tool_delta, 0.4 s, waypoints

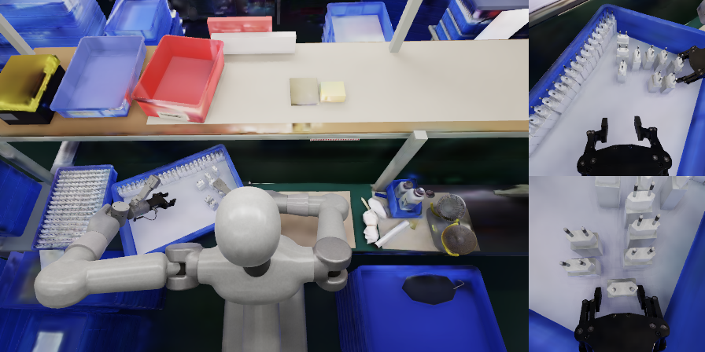R -213 1286 522, -45 82 35, 62 1 78, 56. L -458 1159 500, 41 71 57, 81 0 -58, 42. Camera 1313, -2 89 46, 100 2 0

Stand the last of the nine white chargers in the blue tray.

R503502498499500500502 L500500500500500500501
